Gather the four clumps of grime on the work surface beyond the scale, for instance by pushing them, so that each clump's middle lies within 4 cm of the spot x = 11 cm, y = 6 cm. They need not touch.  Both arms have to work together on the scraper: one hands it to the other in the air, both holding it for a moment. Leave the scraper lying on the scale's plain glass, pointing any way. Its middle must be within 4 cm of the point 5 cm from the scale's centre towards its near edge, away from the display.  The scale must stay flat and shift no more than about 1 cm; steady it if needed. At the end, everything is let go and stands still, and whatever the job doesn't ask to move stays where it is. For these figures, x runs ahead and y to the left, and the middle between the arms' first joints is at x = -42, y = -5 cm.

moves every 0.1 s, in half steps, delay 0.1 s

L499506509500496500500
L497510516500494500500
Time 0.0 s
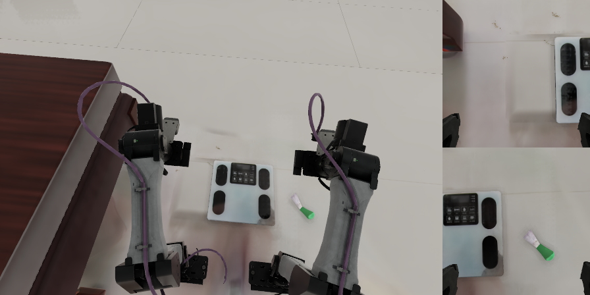C558 R570655333505588548599501488090 L464657343506589546599499489090

L490526539500484500500
L486542560498476501500
L481564587498468501460
L475574608500464500460
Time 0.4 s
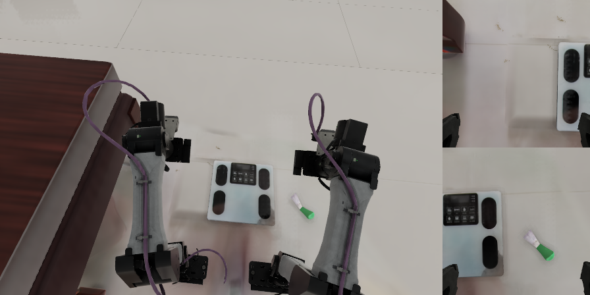C558 R570655333505588548599501488090 L463661349504589545600499495081

L471584620504460501469
L468586625507460502490
L470590622507460502495
L469590620509460501500
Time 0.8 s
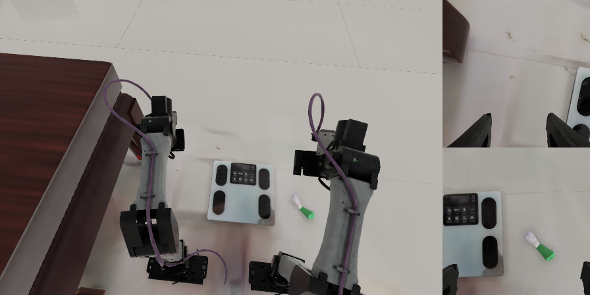C558 R570655333505588548599501488090 L460676365496591541599499511041

L471598613509460503500
L471602609509460503500
L474610599509460503500
L476616591507460502500
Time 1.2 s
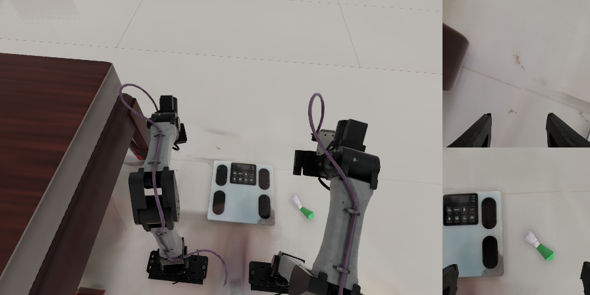C558 R570655333505588548599501488090 L456696383488591539595500530041

L478618577508460504500
L481618568509460503500
L484602554509464503500
L486588539509466503500
